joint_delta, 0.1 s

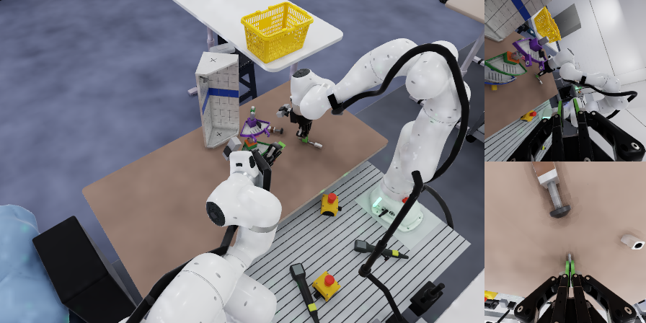R joints 38 0 -20 -140 -2 128 -1, 405 -284 16, -16 -7 -98, 39 -92 0, 5. L joints -68 -64 0 -168 -90 178 17, 225 63 352, 33 -91 -23, -14 -29 95, 28. Camera -274 578 1171, 50 -38 -78, -60 -80 0

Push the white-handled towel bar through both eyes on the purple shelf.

R500500500500500500500495 L471477525477451517524501
